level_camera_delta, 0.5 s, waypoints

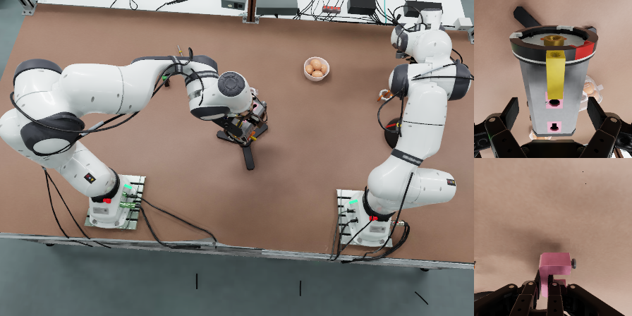R 847 1238 830, 15 86 -48, 96 -2 28, 13. L 44 1017 551, 14 96 24, -82 -2 57, 88. Camera 1276, 1 93 36, 100 -1 0

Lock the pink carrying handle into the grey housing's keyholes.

R459437496510540509487 L497415506505481484458
